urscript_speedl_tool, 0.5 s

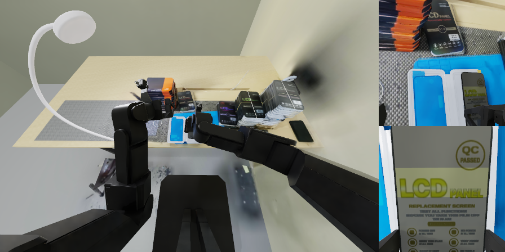R 26 509 262, -12 96 25, 99 13 -5, 70. L -115 358 282, 32 68 65, 94 -34 -11, 99. Base. Camera 561, -1 87 49, 100 1 0

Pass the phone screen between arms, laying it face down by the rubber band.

speedl(in_tool([0.009, -0.015, -0.069, 0.70, -0.05, 0.16]), a=5) # right
rq_move(105) # right
speedl(in_tool([-0.003, 0.014, 0.021, -0.50, -0.16, -0.31]), a=5) # left
rq_move(2) # left
set_base([0.000, 0.000, 0.000])
